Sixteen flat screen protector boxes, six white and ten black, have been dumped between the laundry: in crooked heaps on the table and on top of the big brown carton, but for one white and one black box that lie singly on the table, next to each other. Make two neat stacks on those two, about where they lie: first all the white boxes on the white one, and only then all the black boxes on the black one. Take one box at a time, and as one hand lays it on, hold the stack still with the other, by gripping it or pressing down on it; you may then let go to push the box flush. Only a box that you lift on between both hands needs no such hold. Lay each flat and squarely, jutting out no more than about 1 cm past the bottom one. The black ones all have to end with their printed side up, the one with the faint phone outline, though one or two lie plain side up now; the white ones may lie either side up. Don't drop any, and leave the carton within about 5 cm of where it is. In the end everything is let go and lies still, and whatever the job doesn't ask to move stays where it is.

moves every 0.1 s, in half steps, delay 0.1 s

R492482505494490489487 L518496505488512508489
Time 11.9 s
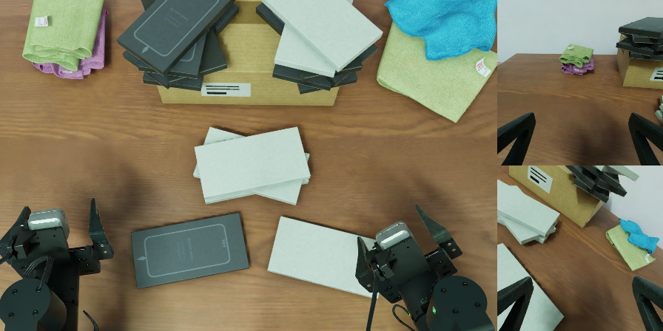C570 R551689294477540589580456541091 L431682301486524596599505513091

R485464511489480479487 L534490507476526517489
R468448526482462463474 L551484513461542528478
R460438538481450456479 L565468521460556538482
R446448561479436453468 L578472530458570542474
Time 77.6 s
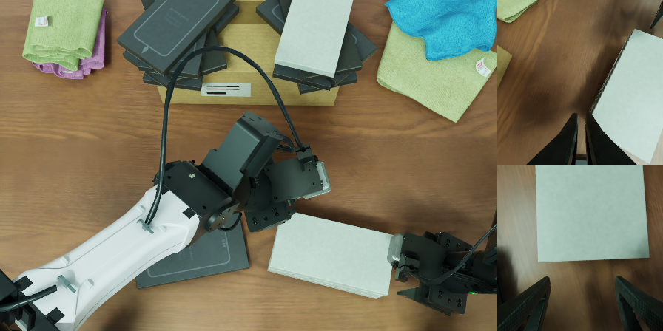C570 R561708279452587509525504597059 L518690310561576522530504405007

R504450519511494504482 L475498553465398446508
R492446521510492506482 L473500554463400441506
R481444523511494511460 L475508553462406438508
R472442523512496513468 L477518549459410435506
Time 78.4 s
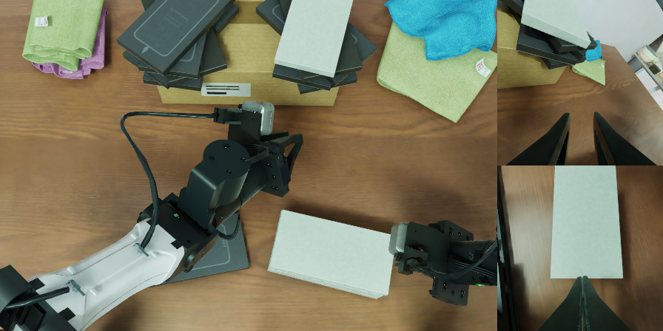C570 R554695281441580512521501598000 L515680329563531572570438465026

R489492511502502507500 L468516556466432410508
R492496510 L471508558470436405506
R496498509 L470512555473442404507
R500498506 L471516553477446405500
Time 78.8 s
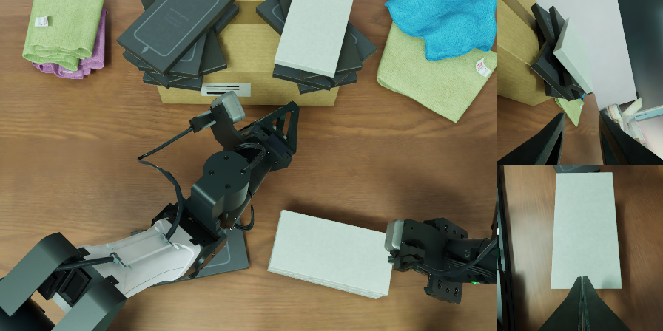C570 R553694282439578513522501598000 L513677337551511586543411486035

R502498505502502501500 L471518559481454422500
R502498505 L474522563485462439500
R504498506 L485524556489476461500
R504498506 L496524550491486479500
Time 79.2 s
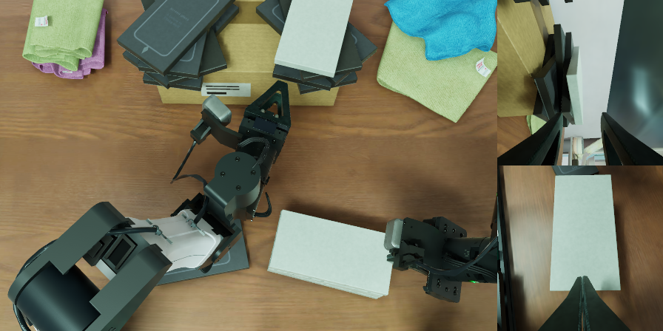C570 R552694282439578513522501598000 L511678344534500594507400497038

R505498504 L495520535494492489500
R505498504 L496518522493494495500
R503498503 L495522513494496500500
R502498505 L496522511496496500500
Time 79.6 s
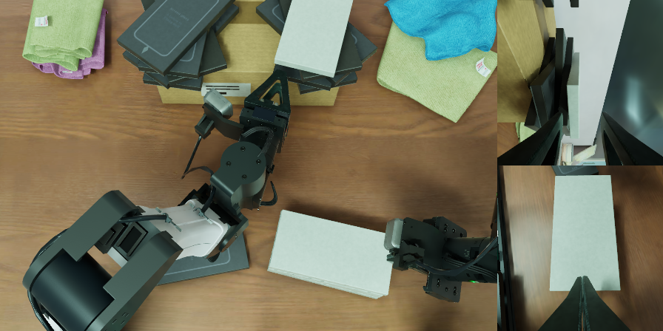C570 R552694282439578513522501598000 L511678348531499595500400499038

R503498503 L496520511496496500500
R503498503 L496520511496496500500
R501496503 L495516509
R502496505 L495512507
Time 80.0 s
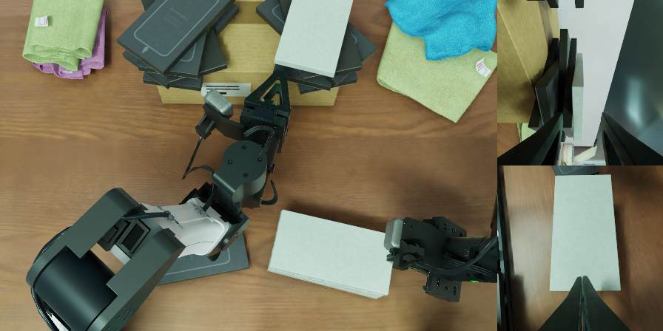C570 R552694282439578513522501598000 L511680349531500595500400500038

R502496505 L497506503
R501498503 L499504502
hold
hold
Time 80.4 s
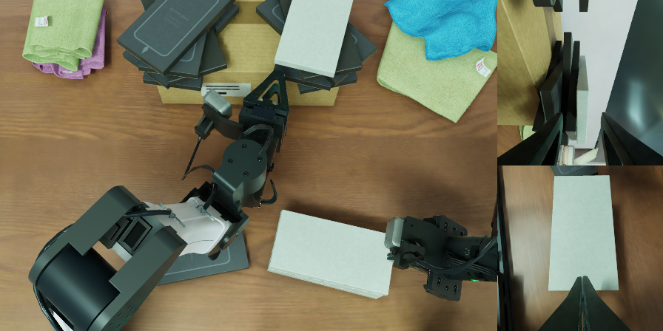C570 R552694283439578513522500598000 L511681350530501595500400501038

L504500519
L505498532500498500500
L506498530
L508498524
L510500523
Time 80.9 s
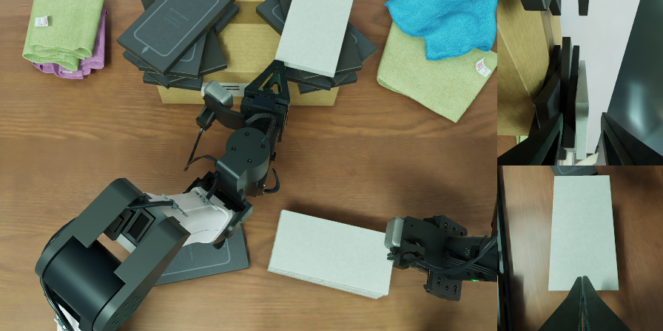C570 R552694283439578513522500598000 L511681354527501596500400501038

L510500523
L510500519
L511500515
L512500513
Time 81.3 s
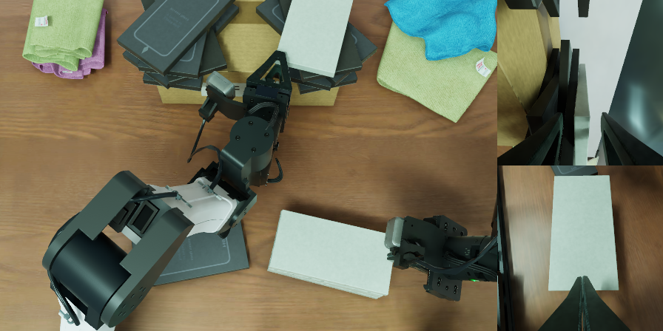C570 R552694283439578513522500598000 L511681358526501597500400501038

L512500513
L512500513
L512500509
L509500504
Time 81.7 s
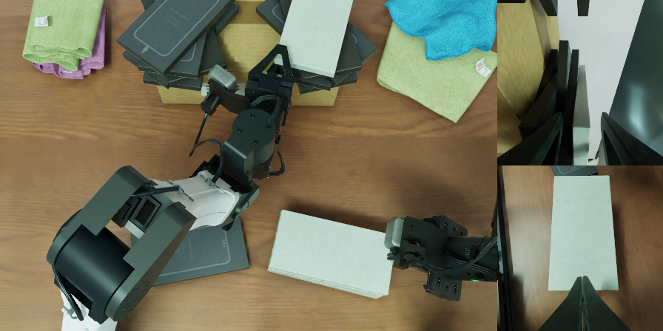C570 R552694283439578514522500598000 L512681361526501597500400501038

L509502499
L507502498
L507502498
L507500498
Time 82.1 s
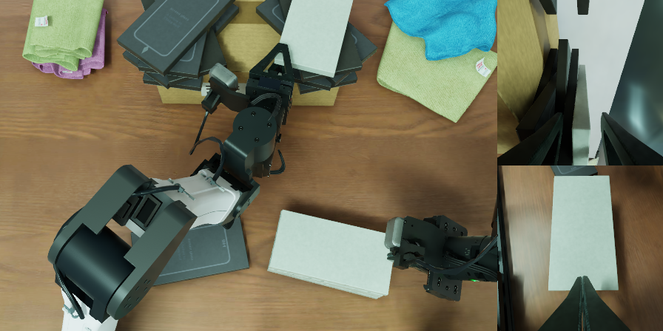C570 R552694283439578514522500598000 L512681361527501596500400501038

L504500500
hold
hold
hold
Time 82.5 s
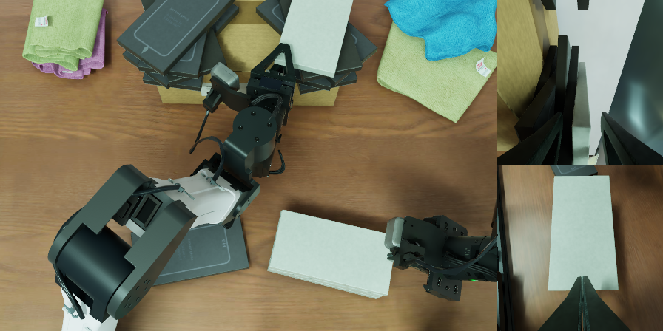C570 R552694283439578514522500598000 L513681361528501596500400501038

hold
L500500500500500500462
L500500500500500500462
L500500500500500500486
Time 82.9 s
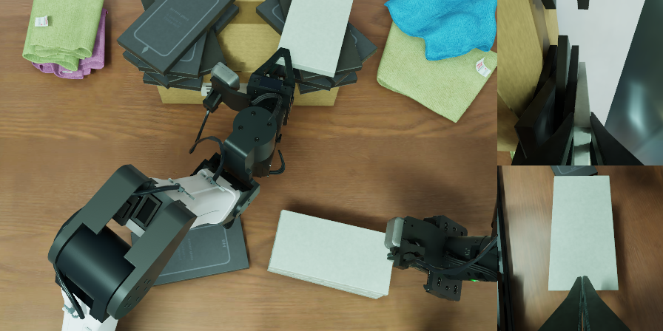C570 R552694283439578514522500598000 L513681361528501596500400501013

L500500500500500500488
L500500500500500500488
L500500500500500500488
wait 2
L498482499503500499490
L499464497505500498490
L499454497505500498490
L497444497508500497490
L496426494510502497490
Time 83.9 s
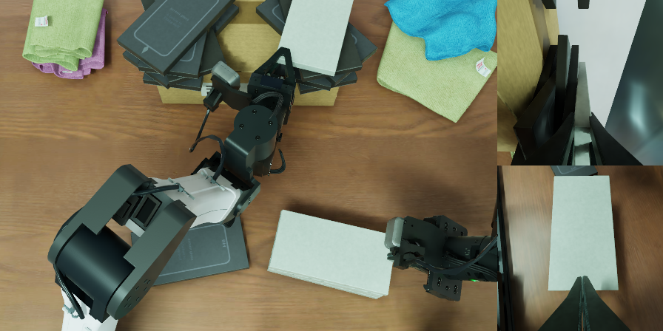C570 R552694283439578514522500598000 L513681361528502596500400502013

L497410492510504497490
L499402476500518504490
L501400460493530508490
L506380440490548509490
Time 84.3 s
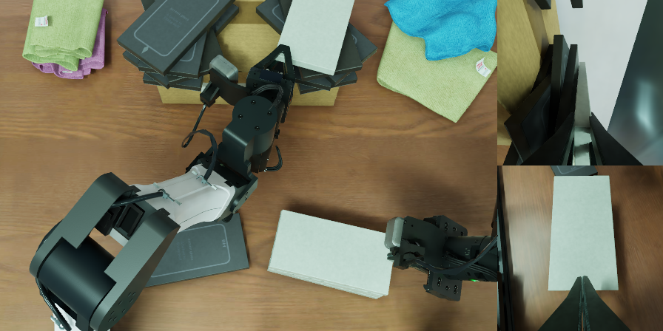C570 R552694283439578514522500598000 L513677360532509594505400508013

L512374425486562508490
R500524500 L512386408485574505490
R501548498497500501500 L516394397489582502490
R497558490493500502500 L519420383491588501490
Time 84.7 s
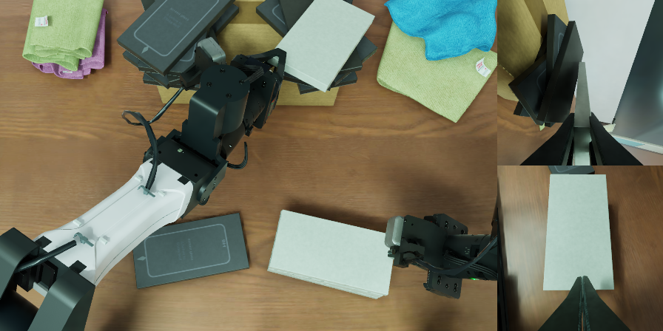C570 R553695284440578516522497598000 L510667351553530579517405525013

R495556485490500503500 L520444375493592502490
R496540488493500502500 L514488368494594504490
R496532488492500503500 L506518363496596505490
R497526490493500502500 L496554361501600509490
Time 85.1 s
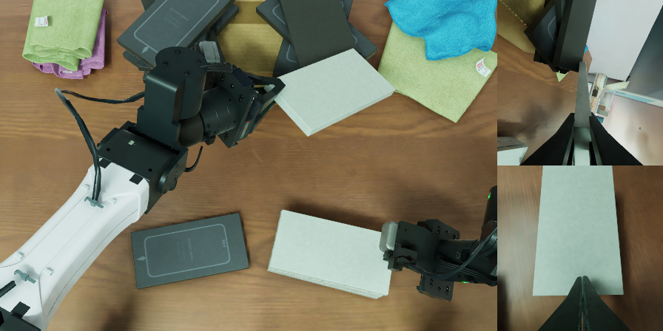C570 R553703284440578515522498598000 L509664336578541548531409528013

R497524490493500502500 L489582361502602511490
R495522490495500502500 L489562380519600501490
R496522488493500502500 L492542394532600489490
R496520488493500502500 L507528409537588476490
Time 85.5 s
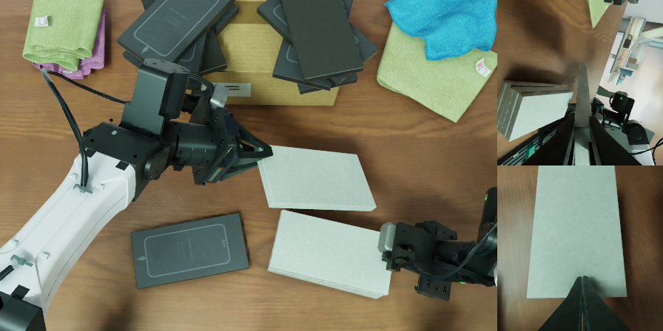C570 R553705284440578515522498598000 L504681313585552497552417521012

R497518490493500502500 L520524420538574468490
R495514490495500502500 L528516444533550470490
R495514490495500502500 L530514462524532477490
R496512488495500502500 L523508468513520484490
